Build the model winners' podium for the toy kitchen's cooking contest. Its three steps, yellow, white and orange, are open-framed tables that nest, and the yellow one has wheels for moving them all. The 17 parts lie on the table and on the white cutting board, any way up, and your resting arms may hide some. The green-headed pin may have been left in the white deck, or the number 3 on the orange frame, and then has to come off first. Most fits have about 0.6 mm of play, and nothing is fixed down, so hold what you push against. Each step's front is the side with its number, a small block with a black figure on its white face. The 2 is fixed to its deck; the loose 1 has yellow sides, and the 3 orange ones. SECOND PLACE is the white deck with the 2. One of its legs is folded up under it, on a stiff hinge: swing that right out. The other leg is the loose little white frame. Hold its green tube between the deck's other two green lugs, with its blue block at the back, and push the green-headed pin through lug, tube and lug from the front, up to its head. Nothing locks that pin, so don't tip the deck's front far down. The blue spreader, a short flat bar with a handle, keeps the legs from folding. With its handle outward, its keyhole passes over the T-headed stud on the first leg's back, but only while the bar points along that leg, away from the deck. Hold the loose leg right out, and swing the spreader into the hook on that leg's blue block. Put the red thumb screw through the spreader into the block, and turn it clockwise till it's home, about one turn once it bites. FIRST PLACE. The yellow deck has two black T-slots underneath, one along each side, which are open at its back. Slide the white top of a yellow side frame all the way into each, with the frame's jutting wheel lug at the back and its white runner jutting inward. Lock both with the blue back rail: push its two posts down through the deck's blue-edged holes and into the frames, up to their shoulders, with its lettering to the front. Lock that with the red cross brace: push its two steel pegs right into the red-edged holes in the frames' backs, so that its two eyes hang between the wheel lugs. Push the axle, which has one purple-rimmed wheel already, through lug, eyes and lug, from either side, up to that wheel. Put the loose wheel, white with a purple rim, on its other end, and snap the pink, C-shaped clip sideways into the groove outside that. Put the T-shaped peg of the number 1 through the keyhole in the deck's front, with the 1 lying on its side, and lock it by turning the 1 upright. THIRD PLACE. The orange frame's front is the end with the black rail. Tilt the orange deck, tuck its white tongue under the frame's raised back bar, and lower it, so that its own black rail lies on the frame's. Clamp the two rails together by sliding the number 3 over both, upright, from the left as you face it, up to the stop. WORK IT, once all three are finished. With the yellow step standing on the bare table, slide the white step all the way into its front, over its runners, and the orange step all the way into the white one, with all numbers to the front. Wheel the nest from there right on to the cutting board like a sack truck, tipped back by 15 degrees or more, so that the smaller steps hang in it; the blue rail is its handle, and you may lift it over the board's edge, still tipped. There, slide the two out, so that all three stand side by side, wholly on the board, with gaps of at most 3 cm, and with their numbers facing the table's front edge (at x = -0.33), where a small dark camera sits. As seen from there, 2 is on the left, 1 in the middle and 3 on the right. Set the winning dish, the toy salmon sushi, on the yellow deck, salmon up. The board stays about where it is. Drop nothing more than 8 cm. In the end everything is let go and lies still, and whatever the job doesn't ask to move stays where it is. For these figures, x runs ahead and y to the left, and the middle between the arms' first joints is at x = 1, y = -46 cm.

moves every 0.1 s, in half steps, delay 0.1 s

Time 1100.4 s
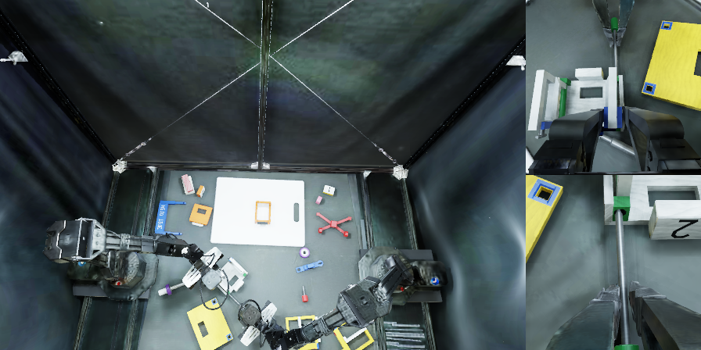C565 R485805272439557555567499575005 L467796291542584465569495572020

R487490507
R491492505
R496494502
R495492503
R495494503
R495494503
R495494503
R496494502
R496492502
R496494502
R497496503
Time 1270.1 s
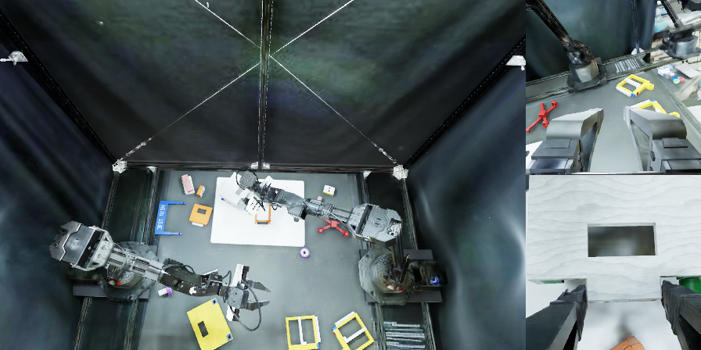C565 R488788369446576536554499584042 L511752275593535487520481596023

R491476505 L511504499
R491478505 L513506500
R491476505 L511508499
R491478505 L511506499
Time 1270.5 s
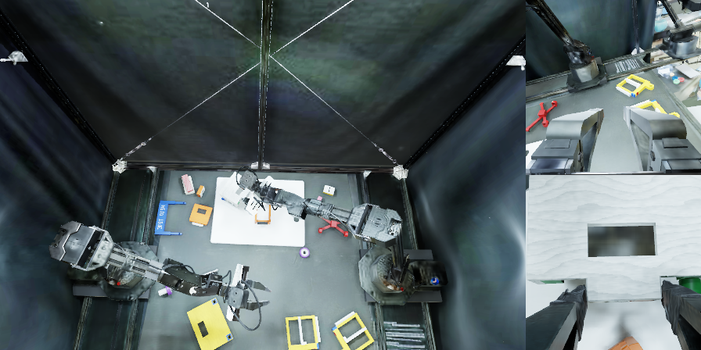C565 R488788369446576536554499584042 L511752275593535487520481596023

R482460509505500509490 L510506500
R474444513506500515490 L510508498
R481466511504500511490 L511508499
R489492507503502505490 L511506499
R494498508 L511508499
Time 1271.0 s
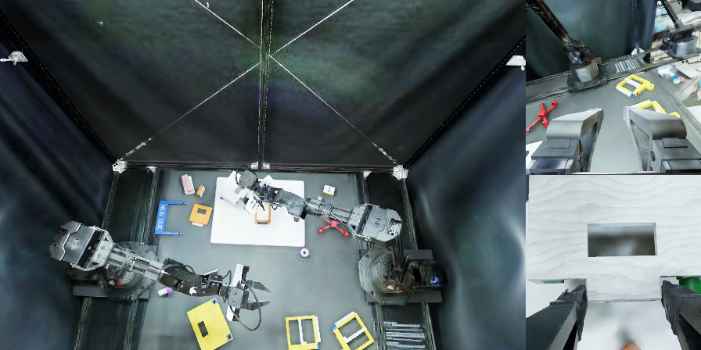C565 R487787370444575536554499584042 L511752275593535487520481596023

R495498506 L511506499
R496498505 L511506499
R496496502 L511506499
R494492501 L511508499
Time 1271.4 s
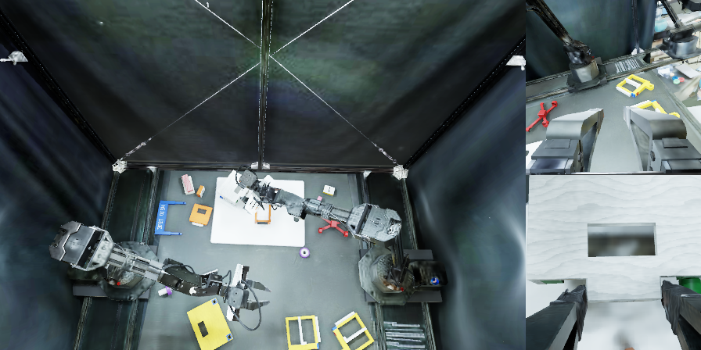C565 R487787370444574537554499584042 L511752275593535487520481596023

R493490502 L511506499
R493488502 L511508499
R495488503 L511508499
R493492502 L510508498
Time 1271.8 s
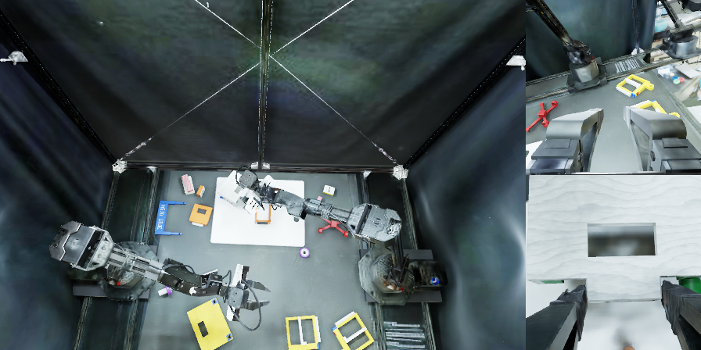C565 R487788370444574537555499584042 L511752275593535487520481596023

R493488502 L511508499
R490488502 L511508499
R493488502 L511508499
R493488502 L511508499
R492490501 L511508499
R493488502 L508504499
R492490504 L507502498
